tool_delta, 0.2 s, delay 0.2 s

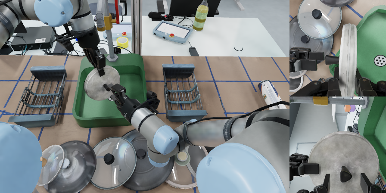R -112 571 468, -63 17 75, 11 99 -13, 50. L -159 521 527, 17 97 -20, -62 26 74, 23. Camera 869, 2 79 62, 100 -3 0

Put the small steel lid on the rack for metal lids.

R499500529501500500460 L500500500500500500477
